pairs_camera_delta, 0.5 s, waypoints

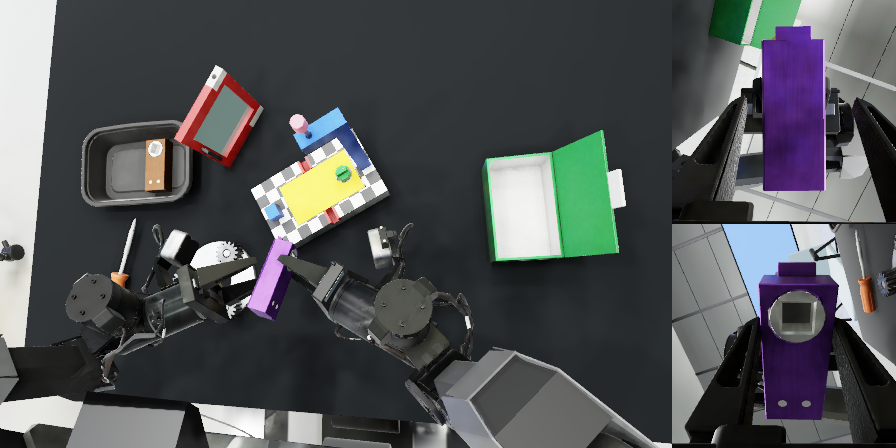R -60 56 575, -83 -43 37, 17 43 89, 40. L -104 66 575, 92 -39 1, -17 -42 -89, 61. Camera 730, -22 -11 -97

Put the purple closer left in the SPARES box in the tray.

R: position x=+0 y=+0 z=+0 rotation rx=-0.3 ry=+0.0 rz=+0.0 grip=-40 | L: position x=+18 y=-5 z=+2 rotation rx=-0.4 ry=-0.4 rz=+0.6 grip=+1
